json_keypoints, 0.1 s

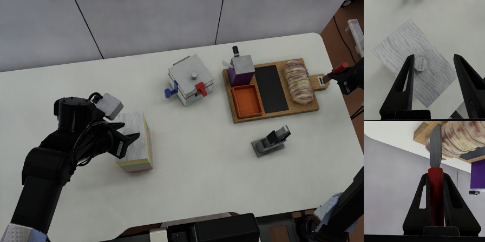R 423 -442 133, 57 29 -77, -55 83 -9, 17. L 303 164 228, 38 -55 -74, -67 -72 19, 49. Camera 71 65 922, 32 -5 -95, -15 -99 0
{"right": {"points": [355.3, -476.4, 225.7, 433.6, -457.1, 134.9, 413.3, -426.4, 131.5]}, "left": {"points": [256.8, 229.2, 317.2, 279.6, 138.6, 234.3, 325.8, 188.5, 221.4]}}

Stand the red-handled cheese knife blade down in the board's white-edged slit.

{"right": {"points": [359.7, -494.0, 216.2, 430.4, -467.6, 122.4, 419.8, -450.7, 121.2]}, "left": {"points": [248.7, 235.1, 319.9, 275.2, 147.8, 234.4, 323.1, 197.6, 226.7]}}
